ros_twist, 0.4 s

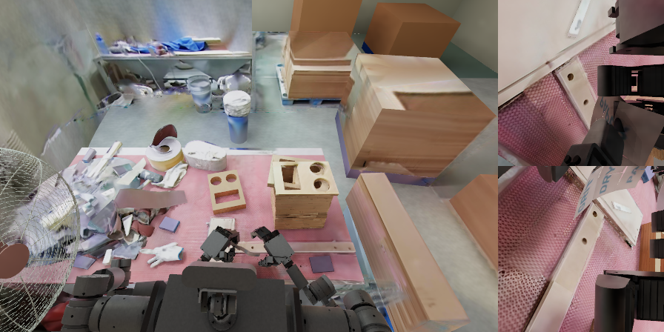R 332 -112 143, 9 48 -88, -99 -7 -13, 102, tips -60 -38 150, -92 -154 147, -67 -172 144, -6 -90 64. L 342 16 145, -1 -53 -85, 99 -13 7, 0, tips -58 99 109, -54 107 107, -23 104 98, -11 105 32. Camera -100 -66 1216, 67 3 -74, 5 -100 1

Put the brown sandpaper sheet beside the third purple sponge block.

right_twist: {linear: {x: 0.000, y: -0.003, z: 0.005}, angular: {x: 0.00, y: 0.00, z: 0.00}}
right_gripper: {position: 0.106}
right_thumb: {thumb_x: 0.000, thumb_y: 0.000, thumb_z: 0.000}
right_index: {index_x: 0.000, index_y: 0.000, index_z: 0.000}
right_middle: {middle_x: 0.000, middle_y: 0.000, middle_z: 0.000}
right_ring: {ring_x: 0.000, ring_y: 0.000, ring_z: 0.000}
left_twist: {linear: {x: 0.007, y: 0.007, z: 0.004}, angular: {x: 0.00, y: -0.01, z: 0.01}}
left_gripper: {position: 0.000}
left_thumb: {thumb_x: 0.000, thumb_y: 0.000, thumb_z: 0.000}
left_index: {index_x: 0.000, index_y: 0.000, index_z: 0.000}
left_middle: {middle_x: 0.000, middle_y: 0.000, middle_z: 0.000}
left_ring: {ring_x: 0.000, ring_y: 0.000, ring_z: 0.000}
